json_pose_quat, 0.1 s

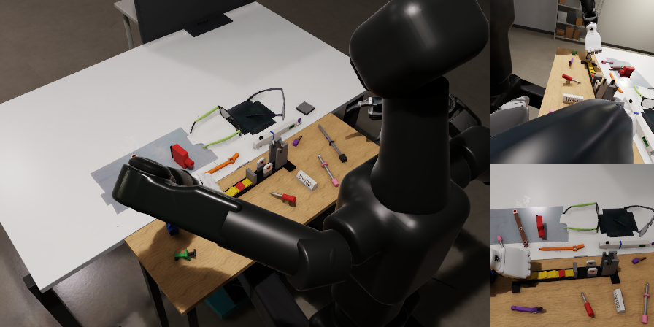R 325 -273 165, 0 96 -27, 98 6 20, 98, tips -29 53 169, -31 165 175, -33 99 117, -52 101 114, -69 103 109. L 422 196 32, 25 13 -96, 6 -99 -11, 15, tips -7 92 172, -7 131 183, 6 98 122, 25 101 123, 44 103 122. Camera -267 552 1054, 55 -39 -74, -58 -81 0
{"right": {"position": [0.325, -0.273, 0.165], "rotation": [0.384, -0.501, -0.618, -0.469], "gripper": 0.098, "thumb": [-0.029, 0.053, 0.169], "index": [-0.031, 0.165, 0.175], "middle": [-0.033, 0.099, 0.117], "ring": [-0.052, 0.101, 0.114], "little": [-0.069, 0.103, 0.109]}, "left": {"position": [0.422, 0.196, 0.032], "rotation": [0.060, -0.990, -0.024, -0.129], "gripper": 0.015, "thumb": [-0.007, 0.092, 0.172], "index": [-0.007, 0.131, 0.183], "middle": [0.006, 0.098, 0.122], "ring": [0.025, 0.101, 0.123], "little": [0.044, 0.103, 0.122]}}

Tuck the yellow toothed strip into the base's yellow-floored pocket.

{"left": {"position": [0.425, 0.195, 0.032], "rotation": [0.059, -0.990, -0.012, -0.130], "gripper": 0.000}}
